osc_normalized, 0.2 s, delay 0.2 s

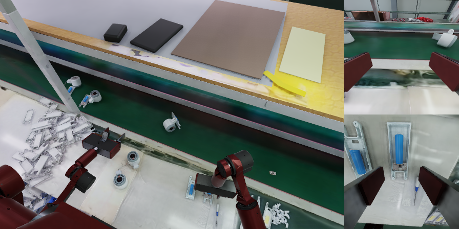R 381 -121 52, 0 -1 -100, 18 -98 1, 55. L 463 426 79, 93 1 -37, 2 -100 2, 92. Camera 84 -66 952, 56 25 -79, 40 -91 0

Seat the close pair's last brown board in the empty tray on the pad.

[0.241, -0.156, -0.008, -0.019, 0.005, 0.017, -0.18, 0.000, 0.000, 0.000, 0.000, 0.000, 0.000, -0.99]
